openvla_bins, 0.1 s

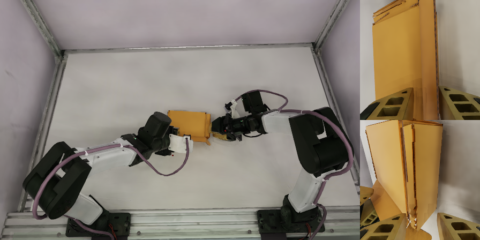R 121 46 1001, -80 24 55, 60 43 68, 28. L -11 60 976, 50 -7 87, -5 99 11, 20. Camera 943, -3 -48 -87

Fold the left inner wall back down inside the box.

128 128 128 128 128 128 73 128 128 128 129 127 129 39
